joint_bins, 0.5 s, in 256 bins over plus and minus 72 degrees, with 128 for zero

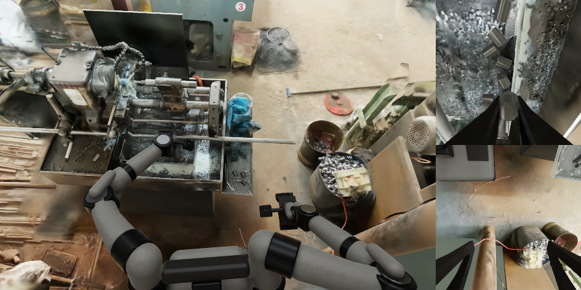R joints -62 110 -94 -141 -10 19 -39, 216 -292 144, 13 7 -99, 99 0 13, 89. L joints -61 34 -65 -88 -20 40 -79, 511 165 143, 0 12 -99, -100 6 1, 20. Camera -38 -24 1223, 47 -3 -88, -6 -100 0

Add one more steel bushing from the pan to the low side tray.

128 128 128 128 128 128 128 251 123 104 118 117 128 162 127 0
